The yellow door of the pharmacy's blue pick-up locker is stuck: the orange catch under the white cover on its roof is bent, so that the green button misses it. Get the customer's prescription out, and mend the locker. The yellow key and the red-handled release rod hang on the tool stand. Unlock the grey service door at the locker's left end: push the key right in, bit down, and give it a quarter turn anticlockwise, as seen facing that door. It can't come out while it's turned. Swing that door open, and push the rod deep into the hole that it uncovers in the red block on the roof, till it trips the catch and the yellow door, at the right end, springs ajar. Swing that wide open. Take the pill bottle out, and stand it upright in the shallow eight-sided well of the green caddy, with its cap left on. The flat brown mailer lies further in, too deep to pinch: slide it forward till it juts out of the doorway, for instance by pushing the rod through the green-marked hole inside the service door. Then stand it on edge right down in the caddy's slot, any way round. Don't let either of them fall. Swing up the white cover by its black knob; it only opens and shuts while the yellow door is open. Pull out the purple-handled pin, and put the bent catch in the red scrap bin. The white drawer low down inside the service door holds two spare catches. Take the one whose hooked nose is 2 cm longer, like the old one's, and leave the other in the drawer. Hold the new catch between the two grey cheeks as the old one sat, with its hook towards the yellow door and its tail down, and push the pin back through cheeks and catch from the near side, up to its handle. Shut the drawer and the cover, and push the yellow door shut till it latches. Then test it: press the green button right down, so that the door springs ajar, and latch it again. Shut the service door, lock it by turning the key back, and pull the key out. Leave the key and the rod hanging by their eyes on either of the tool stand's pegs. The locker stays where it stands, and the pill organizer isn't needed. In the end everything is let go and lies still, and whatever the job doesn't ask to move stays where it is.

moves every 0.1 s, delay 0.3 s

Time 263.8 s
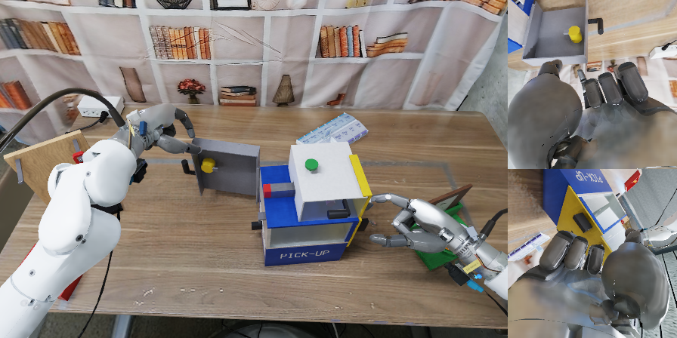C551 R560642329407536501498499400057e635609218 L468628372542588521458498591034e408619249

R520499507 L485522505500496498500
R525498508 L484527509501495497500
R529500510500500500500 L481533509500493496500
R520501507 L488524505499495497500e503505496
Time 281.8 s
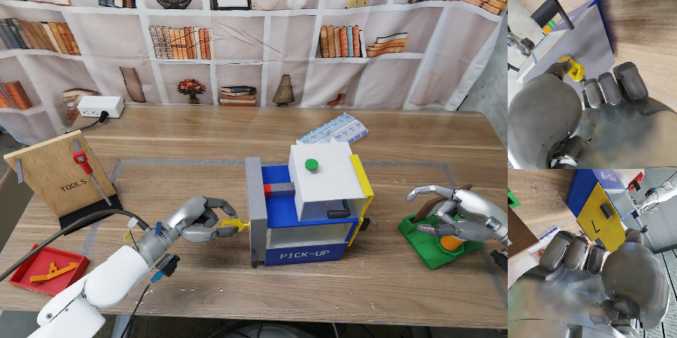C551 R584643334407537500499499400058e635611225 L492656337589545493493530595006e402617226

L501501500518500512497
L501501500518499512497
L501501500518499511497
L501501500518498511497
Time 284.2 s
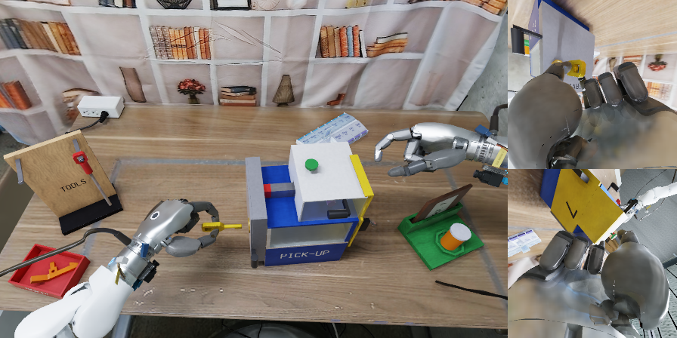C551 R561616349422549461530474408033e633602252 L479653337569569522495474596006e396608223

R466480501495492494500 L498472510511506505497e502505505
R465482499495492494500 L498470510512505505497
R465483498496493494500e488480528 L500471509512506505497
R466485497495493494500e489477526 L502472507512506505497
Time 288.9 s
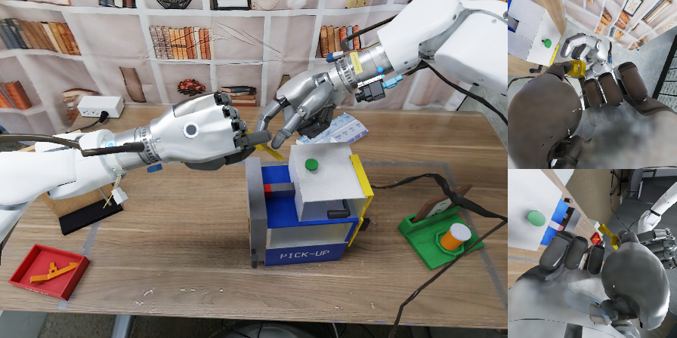C551 R509596341456547424540434436033e613567291 L503594340560555558561422510006e399603254

R498504495
R499503497
R499502498
R500502499
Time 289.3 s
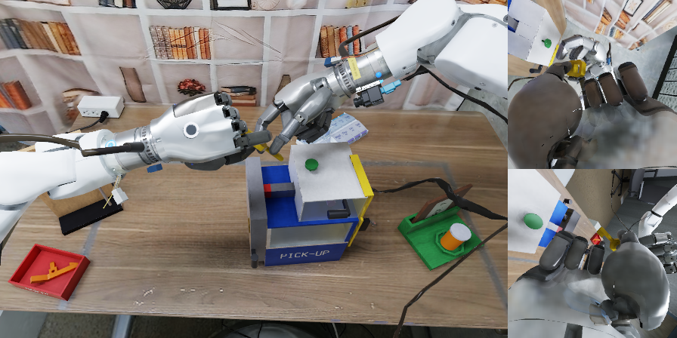C551 R508597339456548424540435436033e614566291 L503594340560555558561422510006e399603254

R500502499
R500502499
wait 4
R500500500500500500466
R500500500500500500466
R500500500500500500493
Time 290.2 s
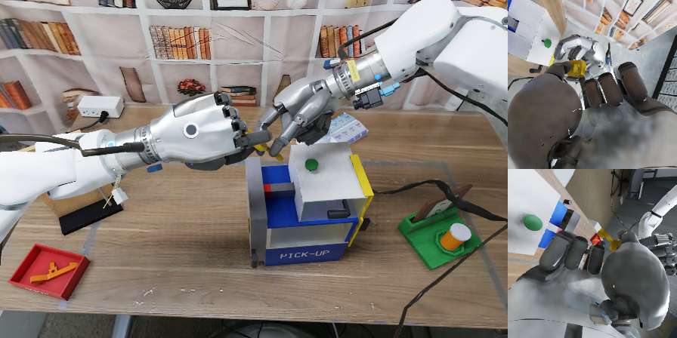C551 R508598338456547424540434436033e614567290 L503594340560555558561422510006e399603254

hold
hold
hold
hold
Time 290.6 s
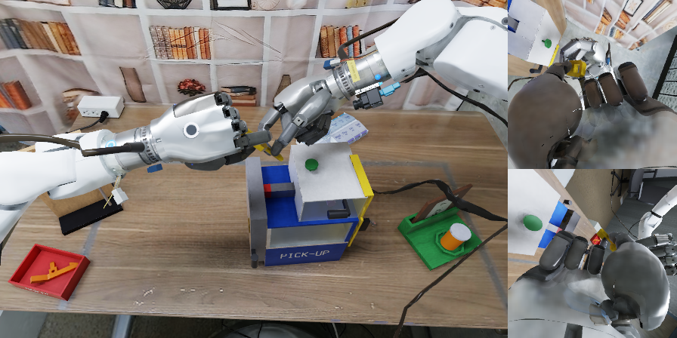C551 R508598338456547424540434436005e614567290 L503594340560555558561422510006e399603254

hold
hold
hold
L500499500500500500531
L500499500500500500531
L500500500500500500521
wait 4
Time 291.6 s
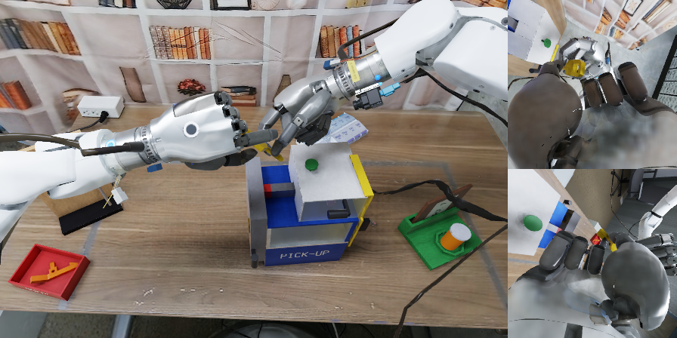C551 R508598338456547424540434436005e614567290 L503594340560555558561422510032e399603254

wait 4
L492493492500500500519
L484486485500500500519
L480480481498500497508
L479480479496500494500
R502497498506497505498 L484486484492501490500
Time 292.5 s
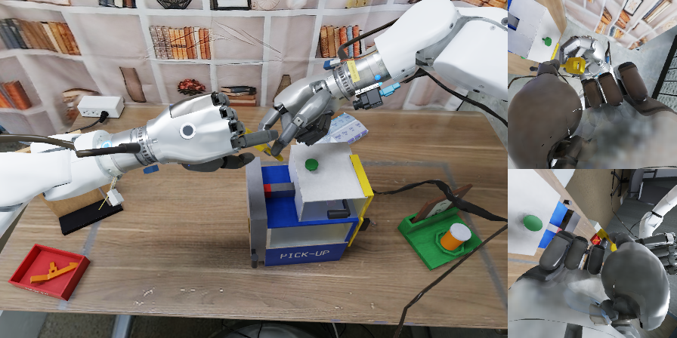C551 R508598338456547424540434436005e614567290 L501592338561555558561421510045e398602252

R504494497512494510498 L490491489489502486500
R507493496514494512498 L495494494487502485500e505518493
R507493495514494512498 L498494495487502484500e507519494
R506493495514493512498 L501495496488502484500
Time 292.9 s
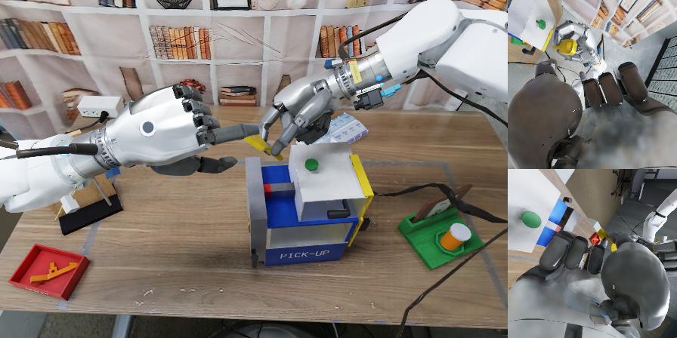C551 R508597338456550425545440434005e615568289 L495584330568552552552416516049e394599245

R506493495514493512498 L503497497487502484500
R506493496514494512498 L506499498487502484500
R507493497514494512498 L508500498487501484500
R507493497514493512498 L510501497487502484500
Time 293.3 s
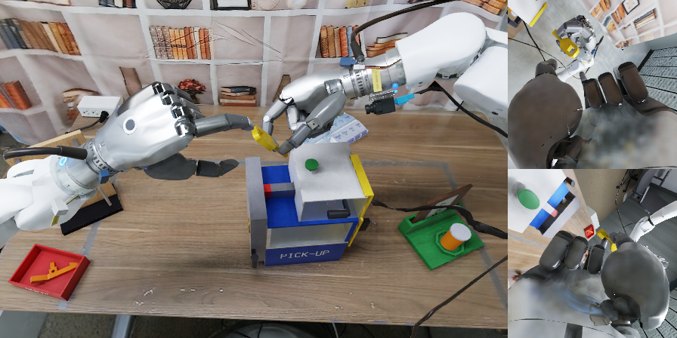C551 R510594336454558432560463429005e620573285 L495581328581543540533411530049e397605242

R507493498514494512498 L511501496487502485500
R507493499513494512498 L511501497486502485500
R507493498513494512498 L511501497487502485500
R504496499508497507498 L508503498492501491500
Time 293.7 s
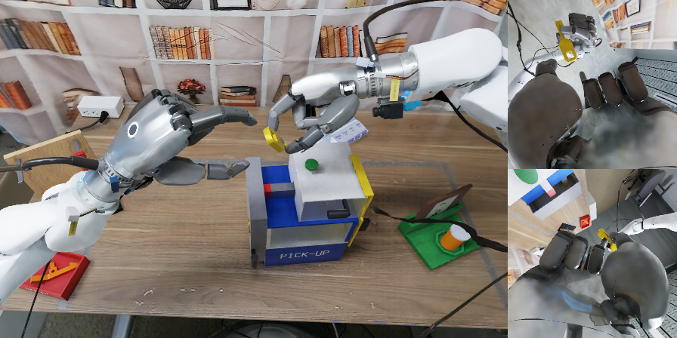C551 R513591334451563440571489430005e622578283 L497579327590531532514412546050e400612240

R503497499507497506498 L507502498493501492500
R504495498509496507498 L506500498491501490500
R504495499509496508498 L508501497491502490500
R504495499509496508498 L508502497491502490500
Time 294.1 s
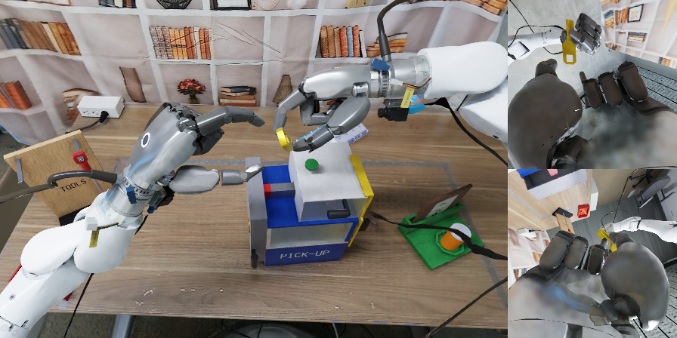C551 R515588333446565447576509435005e621582282 L501579326595519526501419558050e403618237

R504495499509496508498 L507501497491501489500
R504494499509496508498 L507501497491501489500
R502497500505498505498 L504501498495501494500
hold
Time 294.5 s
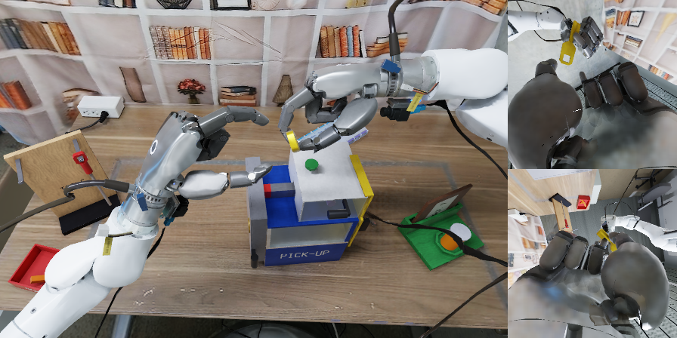C551 R517586332443567452578525443005e619585283 L503579325597509522491427568050e406622235

hold
hold
hold
hold
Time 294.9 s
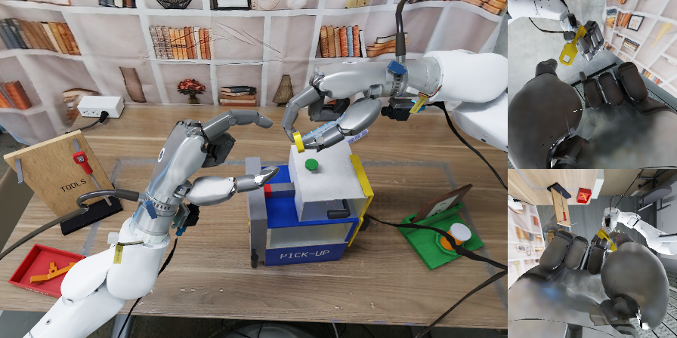C551 R517586332441566454578533447005e618587284 L505579324598503521487432572050e409625233

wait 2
L509500502499496497500
L517501504499494495500
L517501500499496496500
L514500501499498498500
L512498501
L512499501500500499500
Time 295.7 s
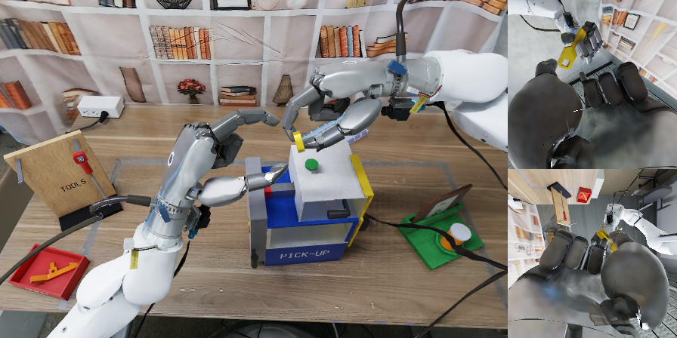C551 R517585332440566455578533447005e618587284 L509580325596500527480434572050e413629232

L508499501
L507500501
L507500503
L508500503
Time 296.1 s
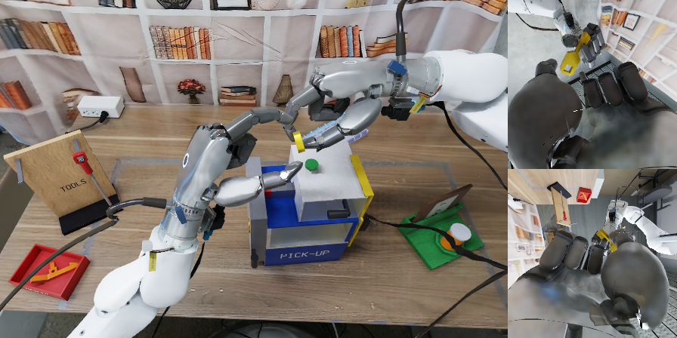C551 R517585332440566455578533447005e618587284 L513579325596498527478434572050e416631233

L508500503
L506501502
L503501501
hold
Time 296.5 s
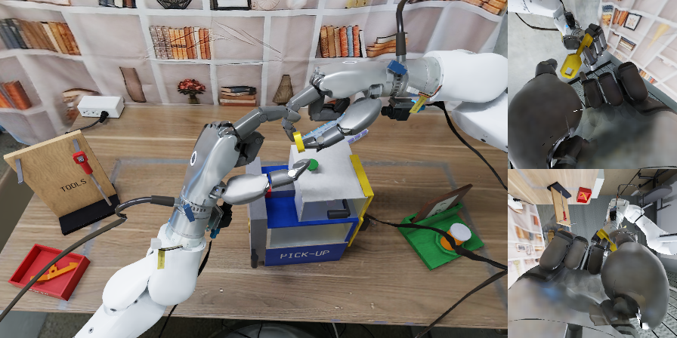C551 R517585332440566455578533447005e618587284 L516579326596498527478434572050e418632234

hold
hold
L501501500500499500460
L500501500500499500460
L500500499500500500475
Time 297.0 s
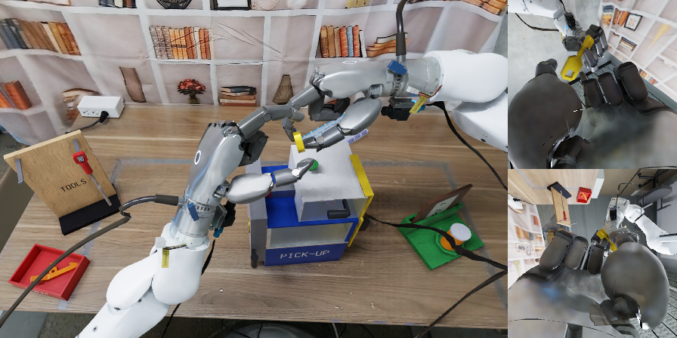C551 R517585332440566455578533447005e618587284 L516579327596498527478434572050e418633235

L500499499500500500479
L500499500500500500479
L500499500500500500479
hold
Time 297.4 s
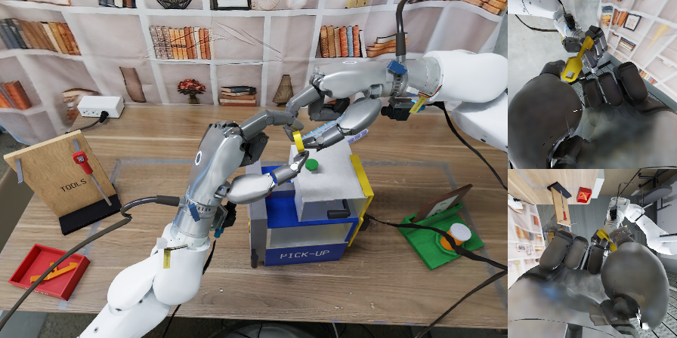C551 R517585332440566455578533446005e618587284 L517580327596498528478434572025e419633234

hold
hold
hold
R500500500500500500532
R500500500500500500532
R500500500500500500520
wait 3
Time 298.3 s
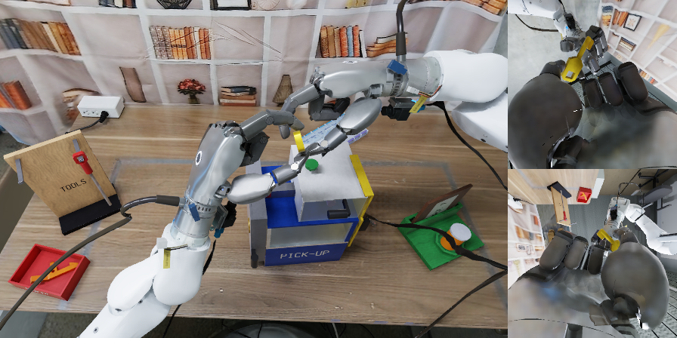C551 R517585332440566455578533446030e617587284 L517579327596498528478434572025e419633234

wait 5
R507492506
R515483512
R518478516
R518477517
R510485511 L495506513494499495490
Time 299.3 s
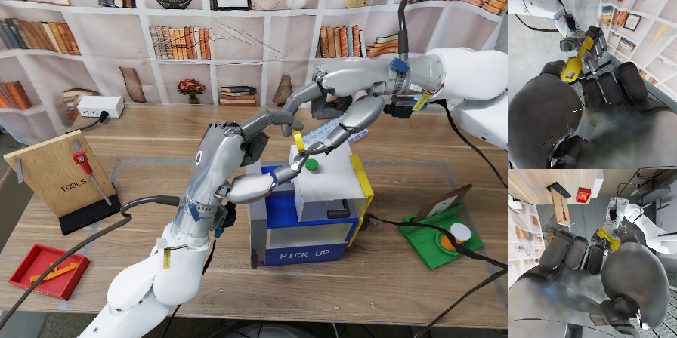C551 R519584333441566454578533447031e617586285 L517579327596498528478434572025e419633234

R503493505 L491512526488498491490
L494512522490499493490
L489510518491498495490
Re502493500 L481510520489496493490
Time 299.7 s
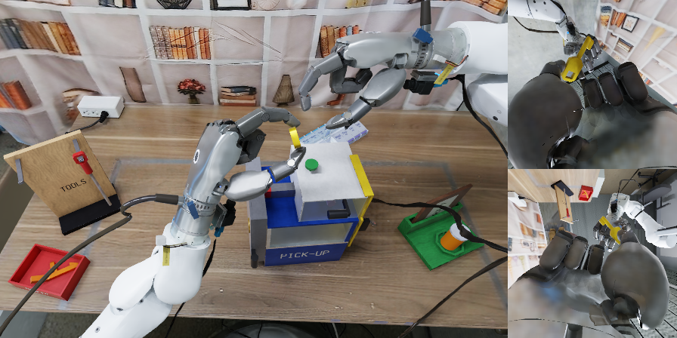C551 R525577338440566454578533446031e616582287 L514581332595495530473442577025e420634234

Re502492500 L480511519489496494490
L477509514490496495490
L471507513491494496490
L468508513490493496490
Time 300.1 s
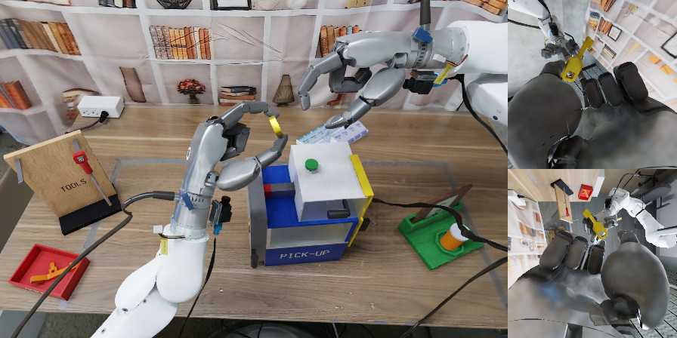C551 R524577337440566454578534447031e616582287 L509585339594492534466454582025e422635233

L480506508494496498490
L479505505495496499490
L471506507493494498490
L465508508492493498490
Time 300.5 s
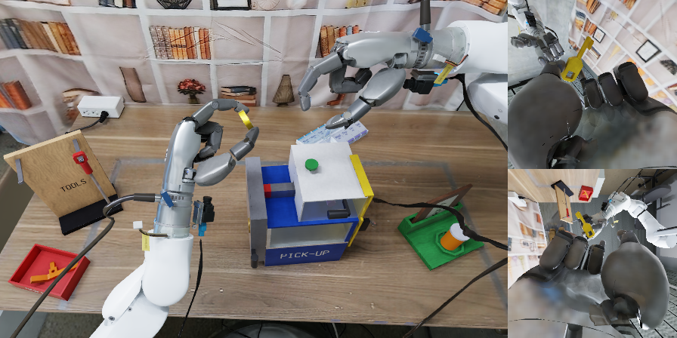C551 R525577338440566455578533447031e616581287 L498588346590491543457468584025e420634227

L477505504495495498490
Re502493500 L477505503495495499490
Re502493500 L470506504493493499490
L464507504493492499490
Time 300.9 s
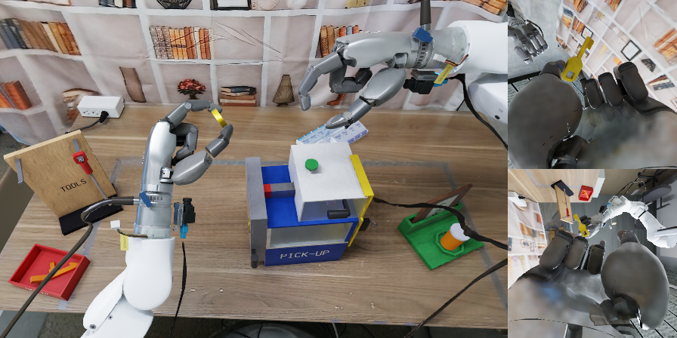C551 R525577338440566455578533447031e616580287 L487590349587493550450476584025e418633223

L477504501496495499490
L476505502496494500490
L470507503494493500490
L464508503494491500490
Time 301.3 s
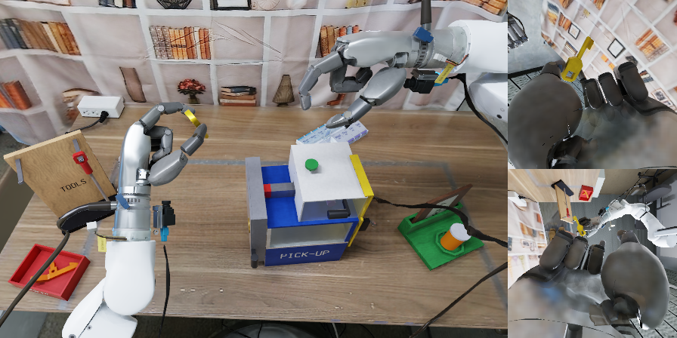C551 R525577338440566455578534447031e616579287 L476592351582496557443484580025e416631218

L476505500496494500490
L476505500496494500490
L470507501495492500490
L464509501494490500490
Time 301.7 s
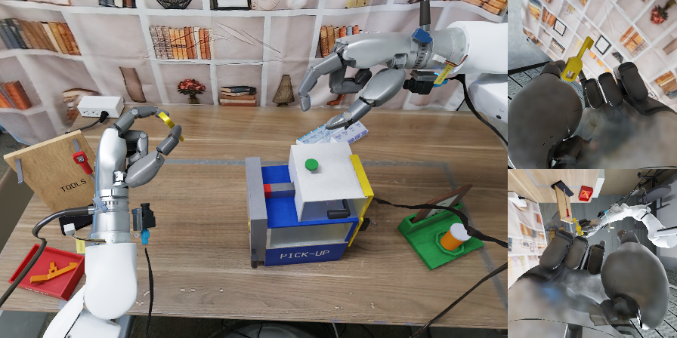C551 R525577338440566454578533447031e616579287 L465595352576500565435490575025e414630213

L476506500496494500490
L476506499497494500490
L470508499496491500490
L464510500495489501490
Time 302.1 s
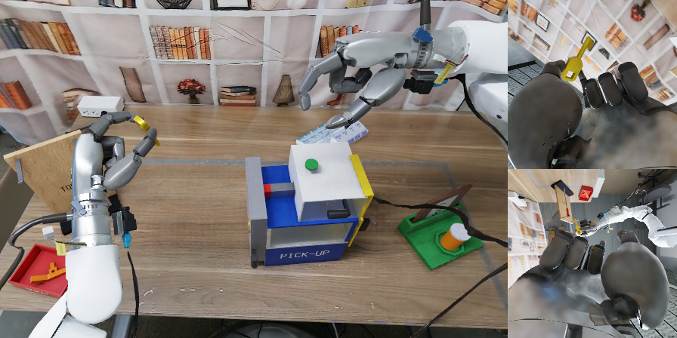C551 R525577338440566455578533447031e616579287 L453598353568505573427495569025e414628209

L477506499497493500490
L477507499497493500490
L471510499496491500490
Re501495500 L465512498495488501490
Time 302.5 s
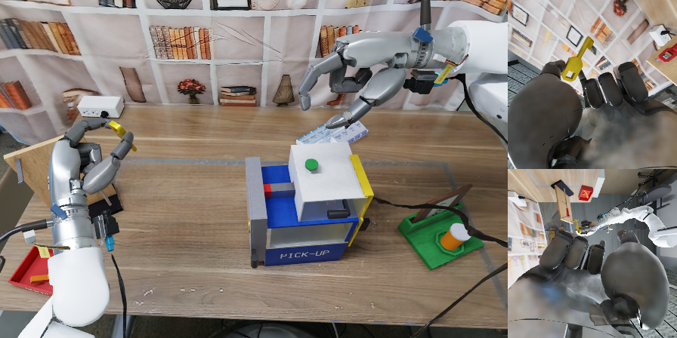C551 R525577338440566455578533447031e617579287 L441601354559510580419498559025e414628206

Re501494500 L478508498497492501490
L479508498497492501490
L472511498497490501490
L467513498496488501490
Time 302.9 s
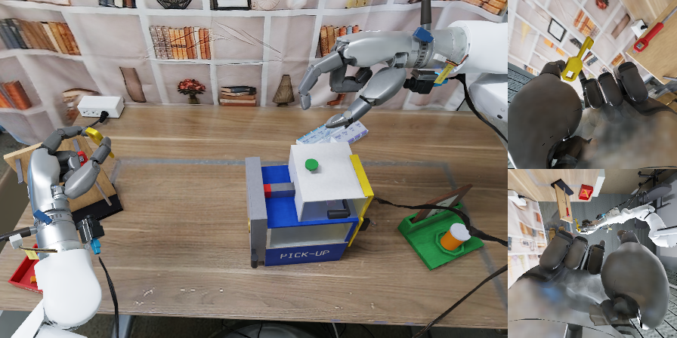C551 R525577338440566455578534447031e617578287 L430605354549515586413500549025e415628205

L479509499498492500490
L480509499498491500490
L473514498497488501490
L472517498496488501490e518514505
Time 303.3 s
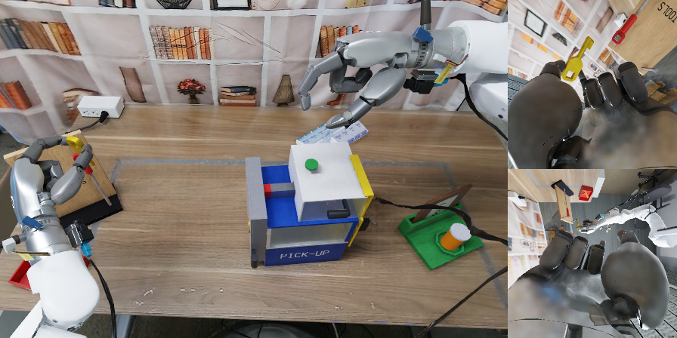C551 R525577338440566455578533447031e617577287 L420609353536520591407501537025e417629205

L472518498497487500490e523517507
L472520497497486499490
L476518498497488500490
L477518498498487500490e526516513
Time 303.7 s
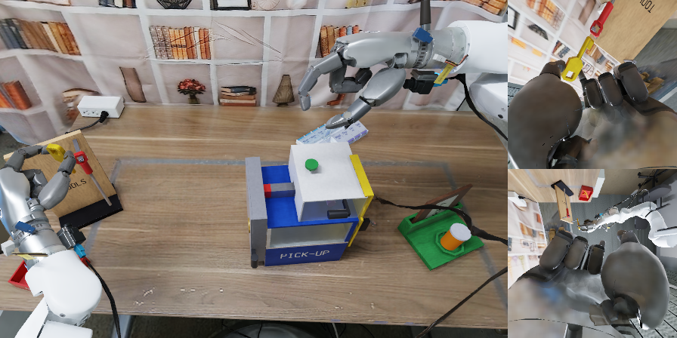C551 R525577338440566455578533447031e617577287 L409614352521524595402500521025e421633207

L475521498498485500490e534519517
L482522499498488498490
L483520499499488499490
L482519498499487500490e530512518
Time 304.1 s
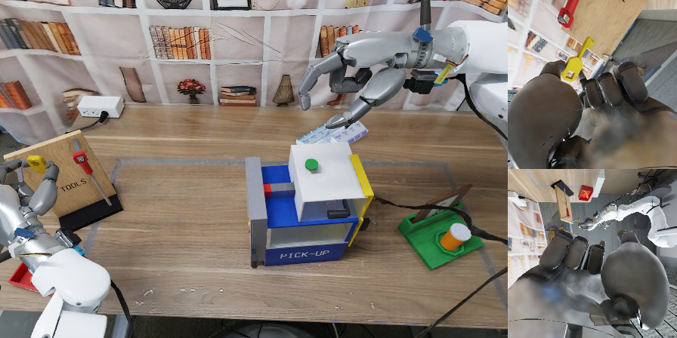C551 R525577338440566455578533447031e617577287 L397621351501527596400499501025e429638211

L485521499498489499490e534512519
L493515501499494498490
L492510499500494499490
L491509498500493500490e523505513
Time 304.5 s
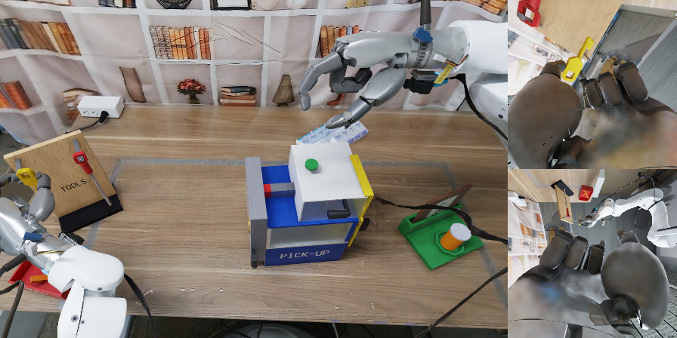C551 R525577338440566455578533447032e617577287 L389630350483529594402500482025e441643217

L493510499500494500490e528505513
L495510500500495498490
L494507500500496499490
L494505499500496500490
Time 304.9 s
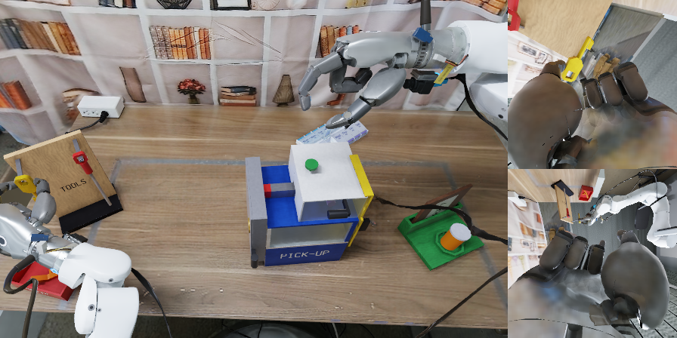C551 R525577338440566455578533447032e617577287 L386633349476530592403499475025e448645221

L495505499500496500490e523501510
L496505500500496500490e527501512
L497507500500497498490
L498504500
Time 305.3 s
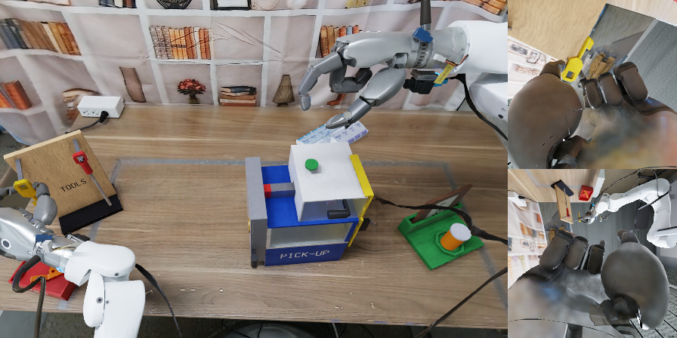C551 R525577338440566455578533447032e617577287 L383636349469530590405499468025e454646225

hold
hold
hold
hold
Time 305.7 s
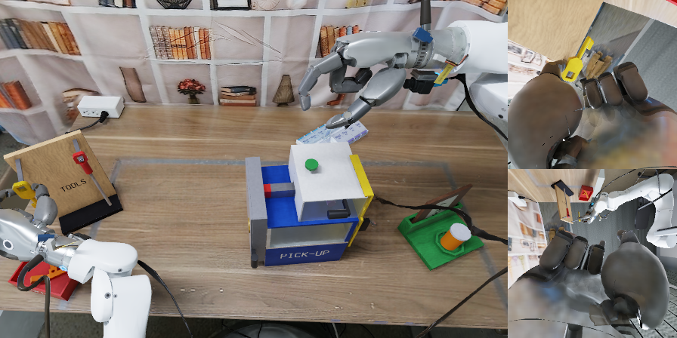C551 R525577338440566455578533447032e617577287 L383638349468531590406501466025e459646228

L498499502500499501490
L496499505500498501490
L496499507
L496498508e510499513
L494498509e510498514
L494501510
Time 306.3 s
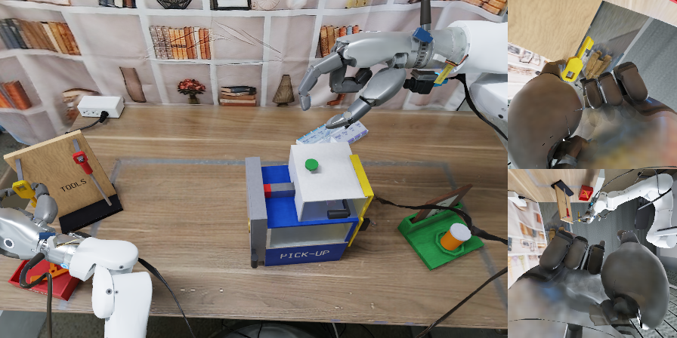C551 R525577338440566455578533447032e617577287 L382638350466531589407500464025e459646230

L496500506
L497499505
L497500506
L496500507
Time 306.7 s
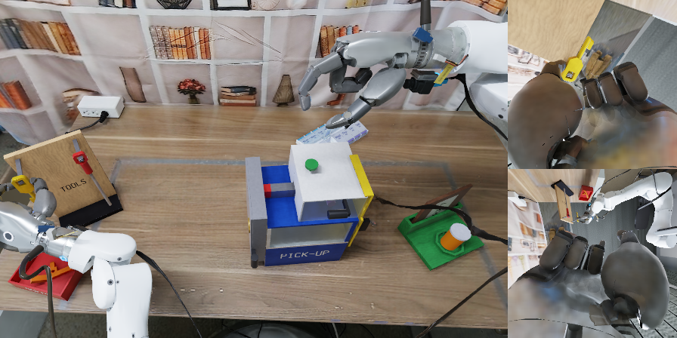C551 R525577338440566455578533447032e617577287 L380638353466531589407500464025e461645234

L498500505e505499508
L499502503e507499505
L499506502
L499505501
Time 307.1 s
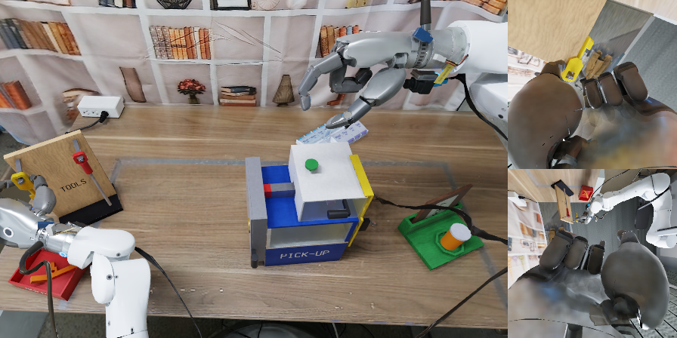C551 R525577338440566455578533447032e617577287 L379637355466530589407499464025e461645236

hold
hold
hold
hold
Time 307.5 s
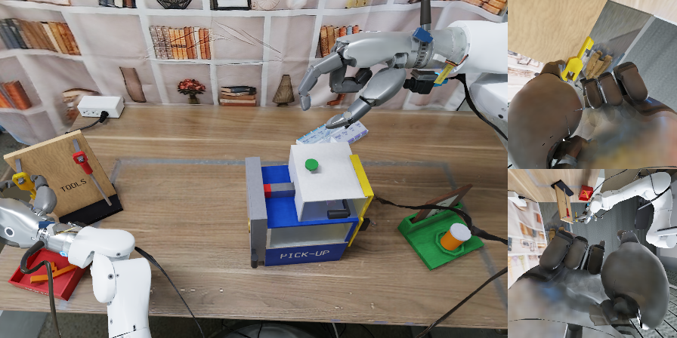C551 R525577338440566455578533447032e617577287 L378639356466531589407500464025e462645237

hold
L500500500500500500530
L500500500500500500530
L500500500500500500523
L500500500500500500505
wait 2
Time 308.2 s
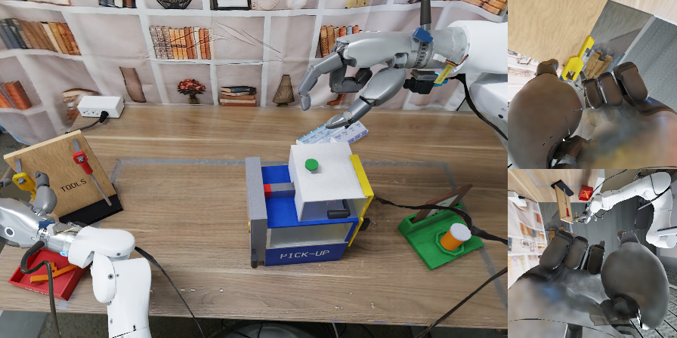C551 R525577338440566455578533447032e617577287 L378639356466530589407500464049e462645237

hold
L504496490
L508492481
L509487475500503500500
L509484473499507500500
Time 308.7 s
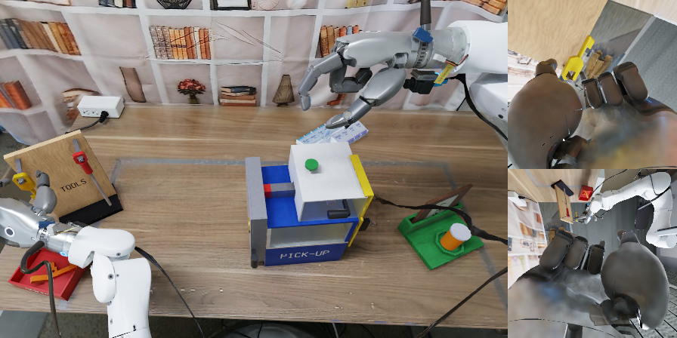C551 R525577338440566455578533447032e617577287 L379639355466530589407500464050e462645236

L506480470499508501500
L505478470500508501500
L503487481500505501500
L500496491e491499486
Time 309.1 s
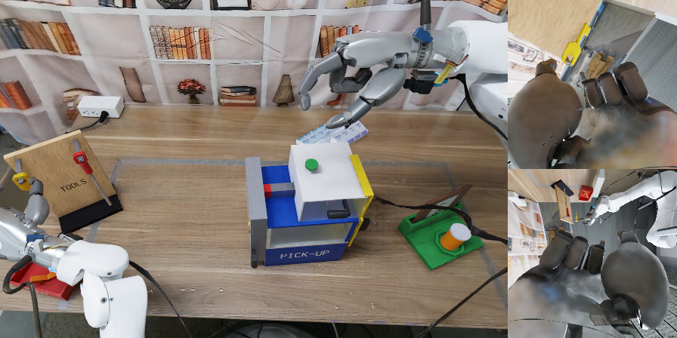C551 R525577338440566455578533447032e617577287 L381633346472530591405501470050e463646226

Le493500495
hold
hold
hold
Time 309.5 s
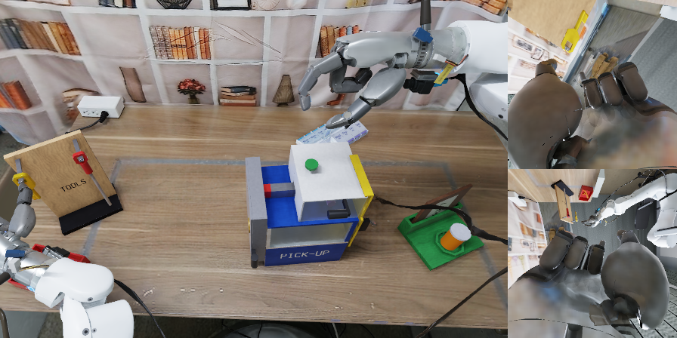C551 R525577338440566455578533447032e617577287 L382629340476530592403500475050e460645216

hold
hold
hold
hold
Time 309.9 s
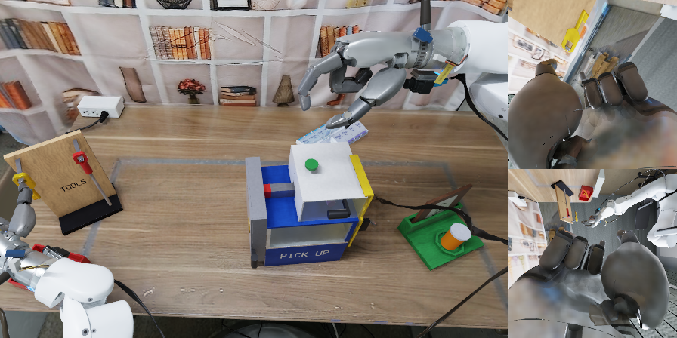C551 R525577338440566455578533447032e617577287 L382629340477530592403500475050e460645216

hold
hold
hold
hold
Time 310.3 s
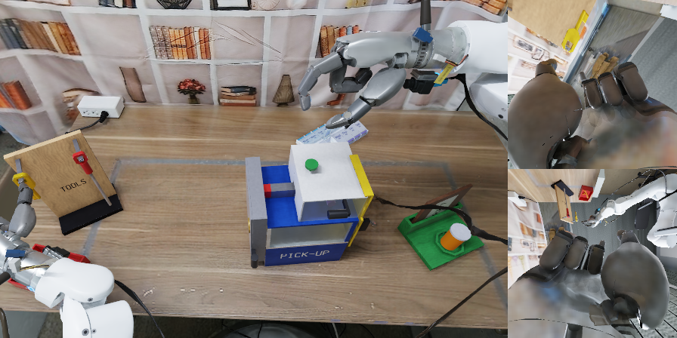C551 R525577338440566455578533447032e617577287 L382629340477530592403500476050e460645216

hold
hold
hold
hold
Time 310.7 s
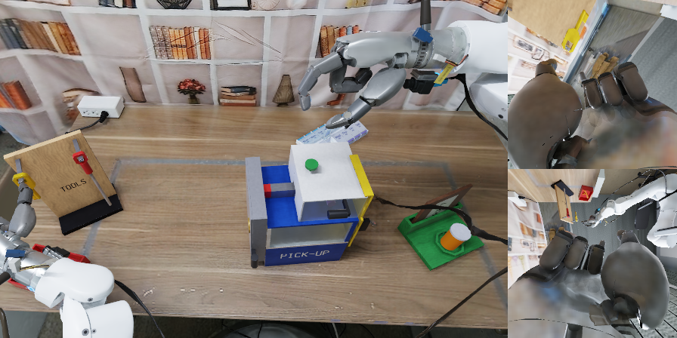C551 R525577338440566455578533447032e617577287 L382629340477530592403500476050e460645216

done
